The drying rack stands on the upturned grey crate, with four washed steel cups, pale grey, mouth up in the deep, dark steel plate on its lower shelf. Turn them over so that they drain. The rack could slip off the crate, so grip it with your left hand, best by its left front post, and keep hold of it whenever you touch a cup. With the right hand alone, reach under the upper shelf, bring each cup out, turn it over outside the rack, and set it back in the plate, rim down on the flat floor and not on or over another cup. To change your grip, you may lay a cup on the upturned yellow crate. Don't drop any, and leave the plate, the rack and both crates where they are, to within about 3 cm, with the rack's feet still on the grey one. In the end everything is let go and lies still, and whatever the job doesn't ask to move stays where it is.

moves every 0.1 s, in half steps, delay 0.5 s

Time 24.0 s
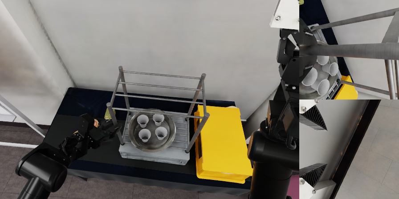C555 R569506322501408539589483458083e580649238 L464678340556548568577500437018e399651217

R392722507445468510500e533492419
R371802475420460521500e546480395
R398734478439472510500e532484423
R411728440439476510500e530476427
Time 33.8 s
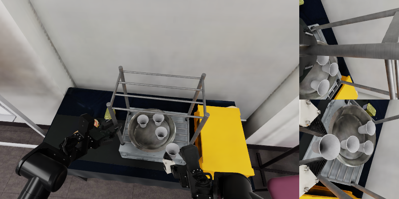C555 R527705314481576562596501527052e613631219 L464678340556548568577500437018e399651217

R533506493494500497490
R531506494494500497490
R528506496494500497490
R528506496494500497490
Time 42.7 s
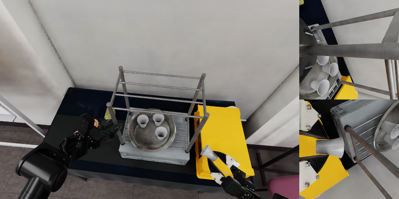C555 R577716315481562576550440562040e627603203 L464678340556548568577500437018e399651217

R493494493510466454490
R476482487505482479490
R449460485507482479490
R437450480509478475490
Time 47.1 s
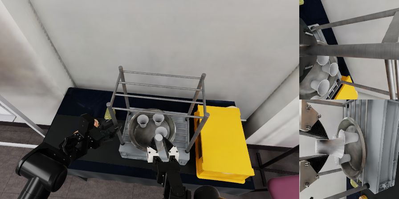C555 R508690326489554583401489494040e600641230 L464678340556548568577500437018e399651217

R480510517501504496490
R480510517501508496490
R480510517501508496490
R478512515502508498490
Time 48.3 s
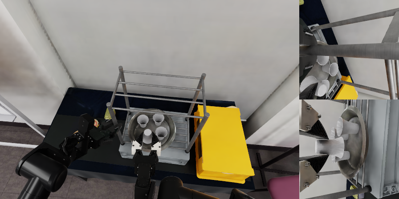C555 R496697335505551586400499506040e576651239 L464678340556548568577500437018e399651217

R497526508
R499516504
R501514504
R499516504
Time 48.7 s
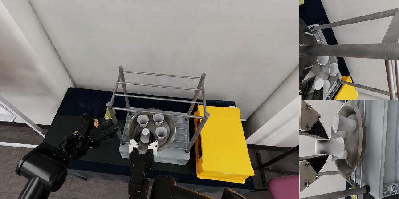C555 R494701338508551586400500509040e570652240 L464678340556548568577500437018e399651217

R501520504
R501518504
R501516504
R501514504e495496509
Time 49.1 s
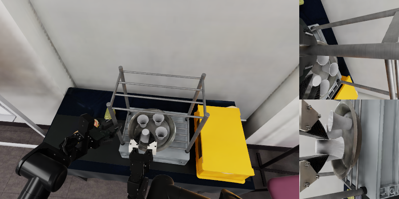C555 R494706340509551586401500510040e568653239 L464678340556548568577500437018e399651217

R500512502e495496511
R503508504
R501508504
R500508502
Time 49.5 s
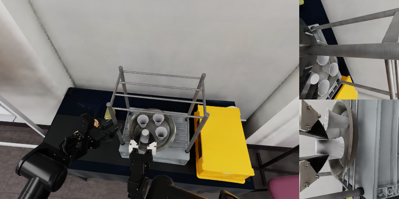C555 R494709340509551585401500510040e567653239 L464678340556548568577500437018e399651217

R500508502
R500508502
R500508502
R500508502
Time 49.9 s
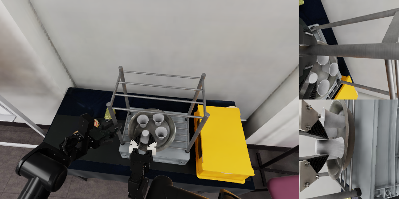C555 R494712341509551585401500510040e566653240 L464678340556548568577500437018e399651217

R500508500
R500508500
R500508502
R502508502
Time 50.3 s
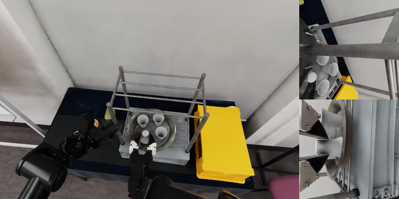C555 R494713341509551585401500510040e566653240 L464678340556548568577500437018e399651217

R500508502
R500508500e495496509
Re495496511
hold
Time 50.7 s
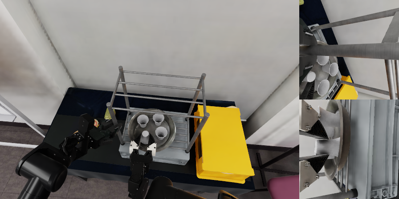C555 R494715341509551585401500510040e565653239 L464678340556548568577500437018e399651217

R504500501
R504500501
R504500501
hold
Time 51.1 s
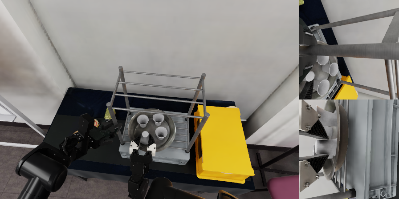C555 R493716341509551586401500510040e565653240 L464678340556548568577500437018e399651217

hold
R502502500500502500516
R502502500500502500516
R495492493502502500514
R490482485502500500508
R489460477500496500514
R496442474498494500513
R519422491492488503510
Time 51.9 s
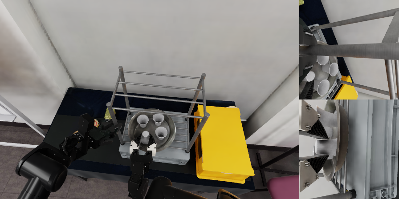C555 R494716341510551585401500511044e565653240 L464678340556548568577500437018e399651217

R537410505488482502505
R563400530488480500500
R570404537486478500500
R580406550488478500500
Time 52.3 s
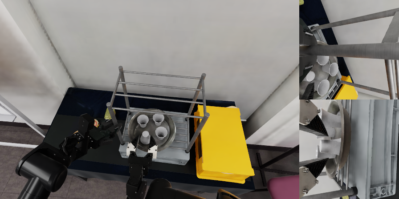C555 R493712338509551585401501510059e568652241 L464678340556548568577500437018e399651217

R580412554488478498500e589394530
R569432547491486495500e560414522
R554444543497492496500
R525474521
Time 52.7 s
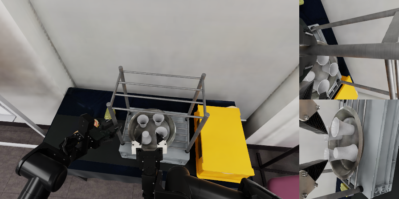C555 R500698336497563578400500496066e584642246 L464678340556548568577500437018e399651217

R514488514
hold
hold
hold
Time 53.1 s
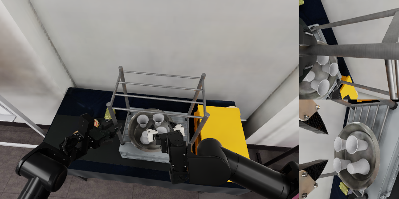C555 R512686343487570570402500482066e599626250 L464678340556548568577500437018e399651217

hold
R500510502
R499520504
R499528504
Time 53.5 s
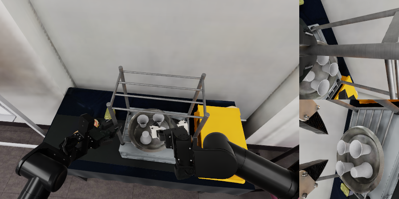C555 R515683345487571570402500481066e601623251 L464678340556548568577500437018e399651217

R498530502
R499530504
R497532505
R497530506
R497530506
R497530508
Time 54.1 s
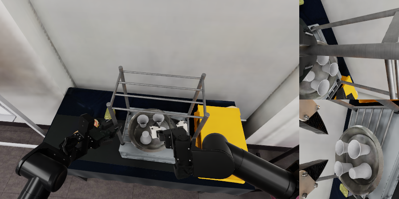C555 R515687346487570570402501481066e600624251 L464678340556548568577500437018e399651217

R497530508
R497530508
R497528510
R497528510
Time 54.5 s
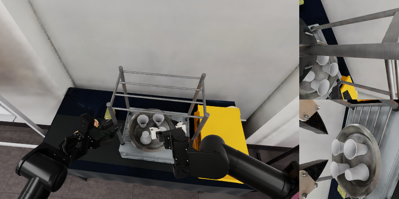C555 R515692348487570570402501481066e599626250 L464678340556548568577500437018e399651217

R497528510
R495528511
R495528511
R496526513
